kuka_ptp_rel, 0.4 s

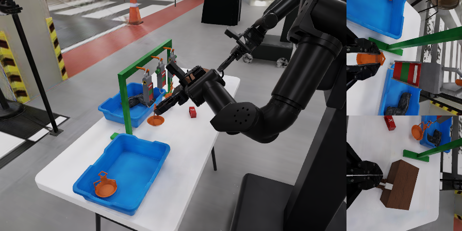R joints -34 -95 72 -131 -93 10 -33, 371 -344 163, 60 6 -80, 9 -100 0, 0. L joints -24 37 -46 -111 78 23 72, 514 162 156, 73 15 -67, 20 -98 0, 19. Camera 114 933 721, 32 -76 -57, -92 -39 0

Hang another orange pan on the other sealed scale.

L: PTP_REL {A1 -1.68, A2 -5.78, A3 -3.88, A4 2.25, A5 -3.19, A6 1.74, A7 -0.16}
L: GRIP(12.0)
